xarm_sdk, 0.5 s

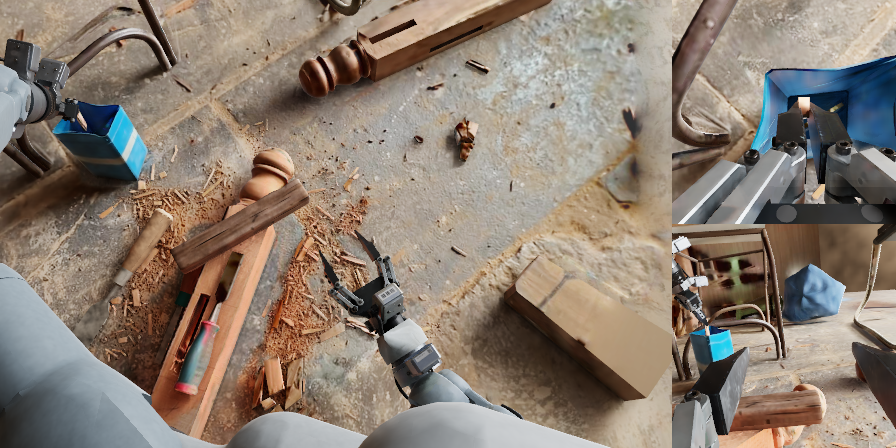R 361 160 291, 65 75 7, 76 -65 -6, 68. L 487 733 221, 41 17 -90, 14 -98 -12, 5. Camera 89 81 1199, 32 10 -94, 30 -95 0
right.set_servo_cartesian([360.7, 160.0, 291.2, -41.5, -84.9, -89.4])
right.set_gripper_position(574)
left.set_servo_cartesian([486.7, 732.9, 221.4, -172.3, -25.2, 5.0])
left.set_gripper_position(43)

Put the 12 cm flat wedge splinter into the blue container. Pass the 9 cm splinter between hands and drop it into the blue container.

right.set_servo_cartesian([360.2, 160.7, 291.0, -41.8, -84.9, -88.9])
right.set_gripper_position(584)
left.set_servo_cartesian([487.0, 731.5, 196.5, -172.3, -25.3, 5.0])
left.set_gripper_position(0)
